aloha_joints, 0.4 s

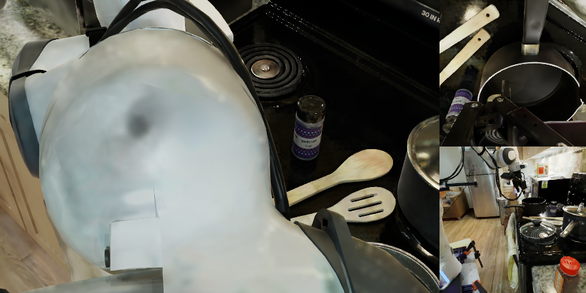R joints 29 7 -4 -117 -7 139 27, 584 261 192, 26 3 -97, -9 100 1, 75. Camera 28 8 832, 64 21 -74, 32 -95 0
[0.508, 0.129, -0.067, -2.035, -0.121, 2.420, 0.465, 0.85]

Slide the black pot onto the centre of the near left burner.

[0.503, 0.185, -0.059, -2.091, -0.078, 2.462, 0.444, 0.85]
